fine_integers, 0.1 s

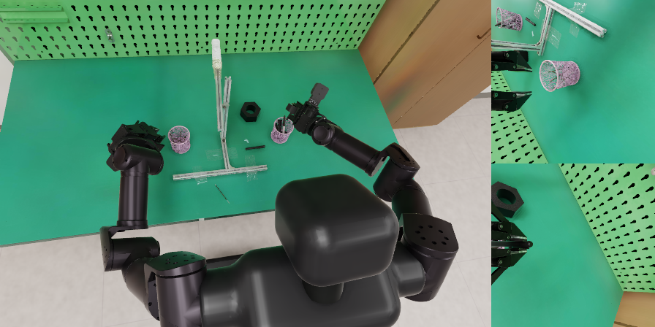R 669 -244 191, 74 -16 -65, -42 -87 -26, 12. L 574 318 205, 49 -37 -79, 75 65 16, 29. Camera 7 184 1154, 40 -17 -90, -15 -98 11
66898,-24447,19093,-26916,7910,-12794,1233,57425,31788,20458,10923,22309,-1666,2882

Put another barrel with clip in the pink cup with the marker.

67120,-24866,17836,-27205,7047,-13651,0,57436,31801,20478,10927,22298,-1673,2954
